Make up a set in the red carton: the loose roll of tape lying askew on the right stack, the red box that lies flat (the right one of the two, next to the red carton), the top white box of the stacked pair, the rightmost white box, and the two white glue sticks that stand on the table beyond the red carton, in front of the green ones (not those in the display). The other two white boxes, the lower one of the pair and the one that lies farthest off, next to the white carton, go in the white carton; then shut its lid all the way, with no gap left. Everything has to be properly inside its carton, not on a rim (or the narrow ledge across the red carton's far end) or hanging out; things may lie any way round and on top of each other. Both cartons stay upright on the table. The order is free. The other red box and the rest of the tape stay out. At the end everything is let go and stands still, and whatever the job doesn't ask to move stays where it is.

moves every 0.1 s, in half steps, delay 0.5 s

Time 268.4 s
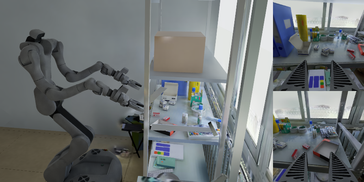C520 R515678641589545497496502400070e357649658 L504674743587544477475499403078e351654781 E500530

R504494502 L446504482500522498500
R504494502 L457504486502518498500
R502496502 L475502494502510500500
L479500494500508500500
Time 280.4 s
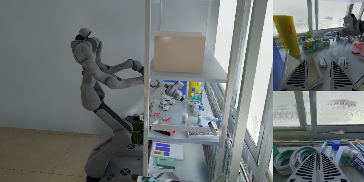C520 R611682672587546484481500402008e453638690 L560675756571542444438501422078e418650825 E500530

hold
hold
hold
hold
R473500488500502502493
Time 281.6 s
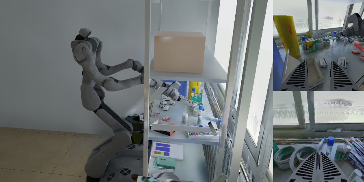C520 R603682669586548482479500402008e446644689 L560675756571542444438501422078e418650825 E500530

R431504466502508504493e455526488
R432506459500506504493
R434508457502506504493
R436510453500508504493
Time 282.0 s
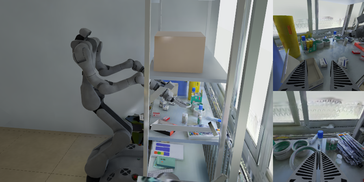C520 R590682662583551478474500403008e437650689 L560675756571542444438501422078e418650825 E500530

R440510453500508504493
R442510451502508504493
R443512447502508504493
R446514448500508504493
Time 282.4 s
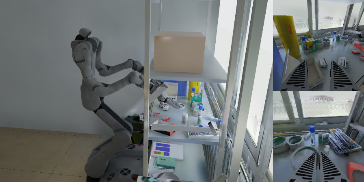C520 R577683655581553475470501405008e429654688 L560675756571542444438501422078e418650825 E500530

R449516446500506504493
R451516444502506504493
R453514442502508504493
R453514446502506504493
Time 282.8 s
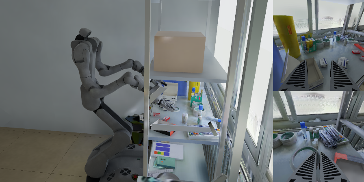C520 R565685646578556471464501407008e423656687 L560675756571542444438501422078e418650825 E500530

R453516446500506504493e478510472
R453516444500506504493e478508472
R455516442500508504493
R464514455500506504493
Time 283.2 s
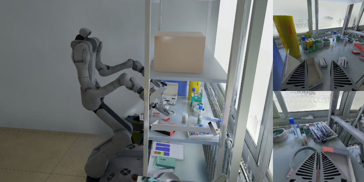C520 R555688635575558468460501408008e418658684 L560675756571542444438501422078e418650825 E500530

R473514468
R484518479
R491522489
R495522492
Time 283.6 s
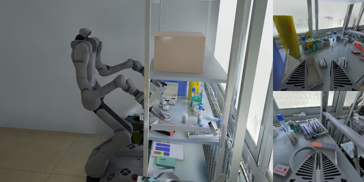C520 R546691624571560465456500410008e414660680 L560675756571542444438501422078e418650825 E500530

R497520492502502500493
R500516494
R500512494e489502483
R500512494e486504481
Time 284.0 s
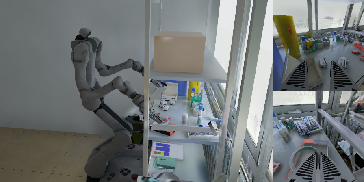C520 R542696620570561464455500411008e411660679 L560675756571542444438501422078e418650825 E500530

R497508490
R500506496
R502508498
R502506500500500498514
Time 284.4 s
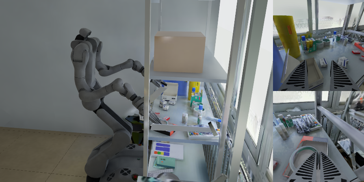C520 R542699620570562465454501411008e410661678 L560675756571542444438501422078e418650825 E500530

R502500500500500498508
R502498500500500500506
R502498498
R504496498
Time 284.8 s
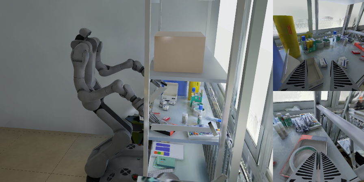C520 R542700619570562464454500411008e408661676 L560675756571542444438501422078e418650825 E500530

R504494498
R504496498
hold
hold
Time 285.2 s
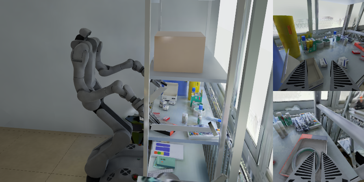C520 R541701619570562464454500411016e407661676 L560675756571542444438501422078e418650825 E500530

hold
hold
R496482500
R494464500
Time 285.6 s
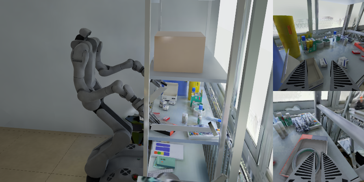C520 R542701619570562464454500411016e408661676 L560675756571542444438501422078e418650825 E500530

R494450502
R495450506
R516466525497498490531
R538484541493496483531
R540498547493496483518
R536502543493496485500
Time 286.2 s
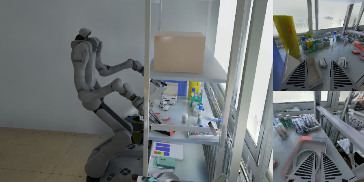C520 R541695619570562464454500411016e409661677 L560675756571542444438501422078e418650825 E500530

R538500545493496483500e466502497
R538502545491494483500e470502497
R536502541491496483500
R538500545493496483500
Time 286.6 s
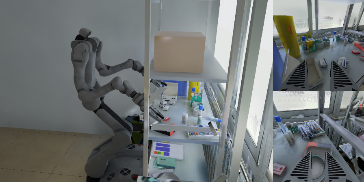C520 R547690626576554464456501410045e406661678 L560675756571542444438501422078e418650825 E500530

R538500549493494483500
R540500549493494483500
R538496543493496483500
R535492537493496485500
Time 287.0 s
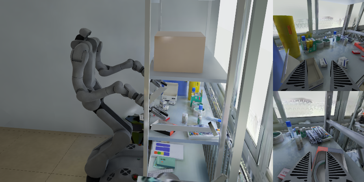C520 R555689635583542463459501409045e402661679 L560675756571542444438501422078e418650825 E500530

R529492530495496486500
R517494517497498492500
R513494517498498494500
R516492519497498492500
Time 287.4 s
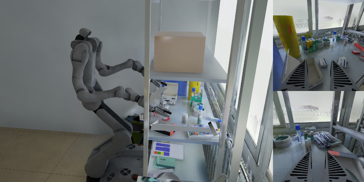C520 R563690645589530465463501407045e401661680 L560675756571542444438501422078e418650825 E500530

R515494517497498492500
R513494515498498494500
R511494515
R511492515500498494500
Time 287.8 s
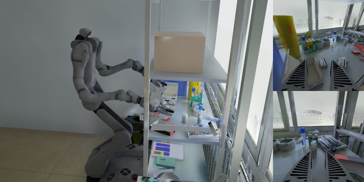C520 R567689649591524466464500407045e403661681 L560675756571542444438501422078e418650825 E500530

R511492515498498494500
R509494515
R507494509
R502494504
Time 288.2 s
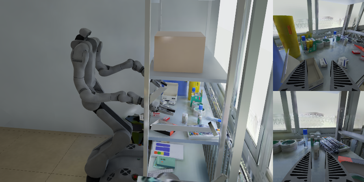C520 R569689651592521466465500406045e404661682 L560675756571542444438501422078e418650825 E500530

R500496502
R500496502
R500496502
R500494502
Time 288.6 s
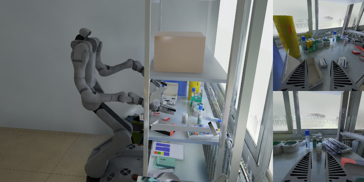C520 R571689653593519467466500406045e406661682 L560675756571542444438501422078e418650825 E500530

R500496502
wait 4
R521508492
R545518482
R558522477
R560518475
R556514477
R554510477
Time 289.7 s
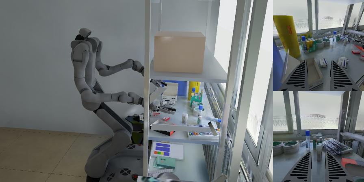C520 R572689653593518467466500406045e408660682 L560675756571542444438501422078e418650825 E500530

R537506485
R521502490
R507502493502500498460
R504502496502500498460
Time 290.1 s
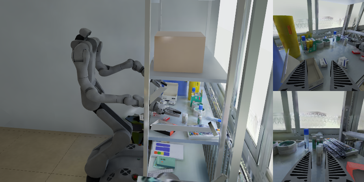C520 R583693649593518467466499406045e418659681 L560675756571542444438501422078e418650825 E500530

R500504496502502500473
R500504496502502502485
R500504496502500502485
R500504496502500500485
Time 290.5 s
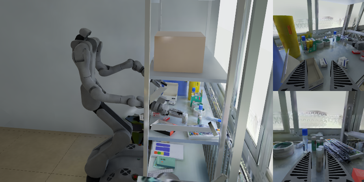C520 R588693647593517467467499406027e425657681 L560675756571542444438501422078e418650825 E500530

R494486499
R490466501
R476462504
R464470507
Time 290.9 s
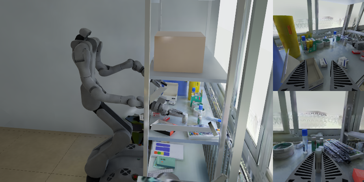C520 R588693647593517467466500406016e425657681 L560675756571542444438501422078e418650825 E500530

R459474511
R457474514
R471488510
R486504505
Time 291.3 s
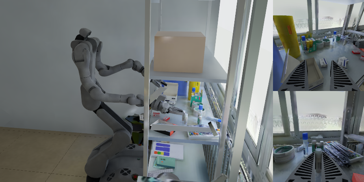C520 R587686648593516467466501406016e422658681 L560675756571542444438501422078e418650825 E500530

R494508502
R496506502
R496506502
R496508502
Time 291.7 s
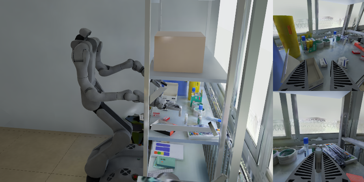C520 R580680649593516467466501406016e415659681 L560675756571542444438501422078e418650825 E500530

R498504502
R498502502
hold
hold
hold
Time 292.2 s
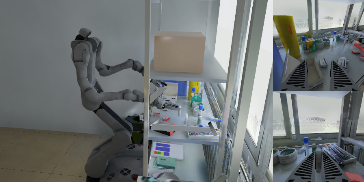C520 R580681650593517467466501406016e414660681 L560675756571542444438501422078e418650825 E500530

hold
R491502487491494513490
R482502473480490524490
R479500462476488526490
R478502458476488526490
R476502456474488526490
R478500458474488526490
R480498457476488524490
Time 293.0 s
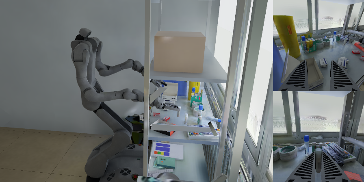C520 R578682648592523469470492405016e413660677 L560675756571542444438501422078e418650825 E500530

R483496459476486524490
R483498461474486526490
R484496457474488526490
R484496457474488524490
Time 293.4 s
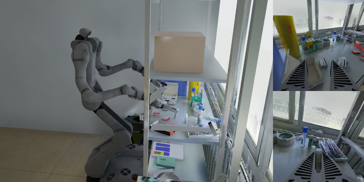C520 R573685641589536472482472406016e413660666 L560675756571542444438501422078e418650825 E500530

R484496457474488524490
R482498455476488524490
R484496453476488524490
R484496453474488524490
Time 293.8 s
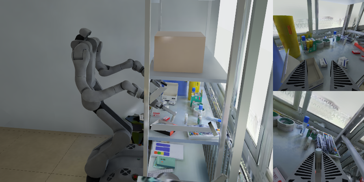C520 R568687635584548474498455411016e416657653 L560675756571542444438501422078e418650825 E500530

R486492451474488524490
R488500451476488522490
R492506452479492518490
R497502466487496511490
